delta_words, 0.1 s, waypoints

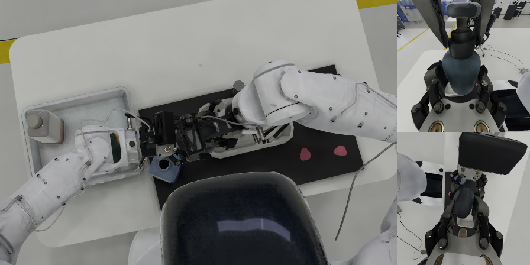R 14 1026 155, -53 83 -17, -32 -1 95, 38. L 14 1093 156, 99 9 14, 14 1 -99, 73. Camera 1348, 0 99 15, 100 0 0

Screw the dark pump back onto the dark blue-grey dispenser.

R down 3 away 1 cw 2 close 38 L right 0 ccw 3 close 40
